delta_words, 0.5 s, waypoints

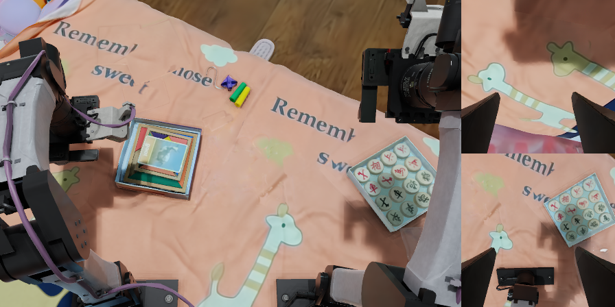R 260 554 272, 1 89 46, 100 -1 -1, 87. L -321 751 291, -1 100 -2, 9 -1 -100, 79. Camera 879, 2 94 34, 100 -2 0

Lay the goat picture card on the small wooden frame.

R right 0 tipaway 0 L left 22 up 11 away 3 tipaway 1 ccw 2 tipright 1 close 1
